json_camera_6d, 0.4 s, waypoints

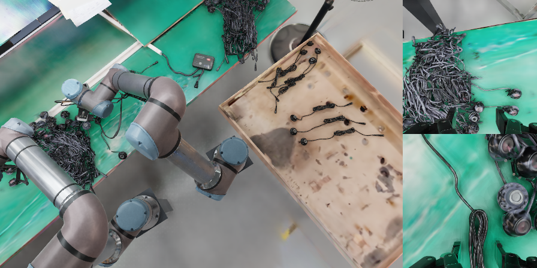R -494 -105 1409, 0 22 97, -99 -13 3, 48. L -721 110 1116, 0 23 97, -85 52 -12, 56. Camera 1508, 0 -23 -97
{"right": {"position": [-0.494, -0.105, 1.409], "rotation": [-0.137, 0.965, -0.221, -0.991, -0.134, 0.030], "gripper": 0.048}, "left": {"position": [-0.721, 0.110, 1.116], "rotation": [0.532, 0.823, -0.197, -0.846, 0.519, -0.120], "gripper": 0.056}}

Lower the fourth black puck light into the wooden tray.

{"right": {"position": [-0.494, -0.105, 1.409], "rotation": [-0.146, 0.963, -0.228, -0.989, -0.141, 0.038], "gripper": 0.008}, "left": {"position": [-0.721, 0.110, 1.116], "rotation": [0.532, 0.823, -0.196, -0.846, 0.519, -0.121], "gripper": 0.056}}
